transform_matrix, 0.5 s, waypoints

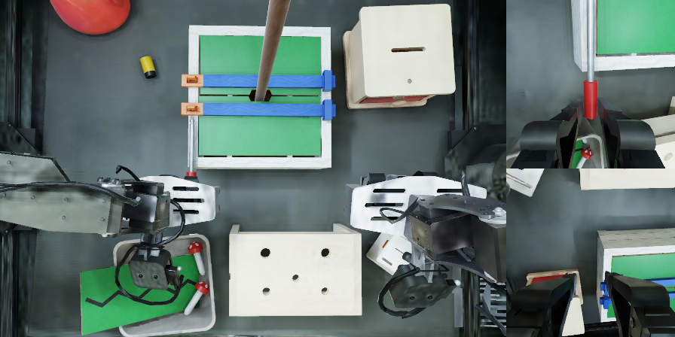R -4 -178 212, 18 8 -98, 1 100 9, 30. L -20 87 115, 1 -23 -97, -1 -97 23, 15. Camera -2 3 701, 3 -3 -100, 0 -100 3
right matrix: -0.983 0.010 0.181 -0.004 0.025 0.996 0.085 -0.178 -0.180 0.088 -0.980 0.212; gripper: 0.030
left matrix: 1.000 -0.007 0.009 -0.020 -0.005 -0.974 -0.226 0.087 0.010 0.226 -0.974 0.115; gripper: 0.015

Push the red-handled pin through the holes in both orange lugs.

right matrix: -0.984 0.009 0.180 -0.004 0.024 0.996 0.084 -0.178 -0.179 0.087 -0.980 0.212
left matrix: 1.000 -0.002 0.011 -0.006 0.001 -0.973 -0.230 0.085 0.011 0.230 -0.973 0.117; gripper: 0.000
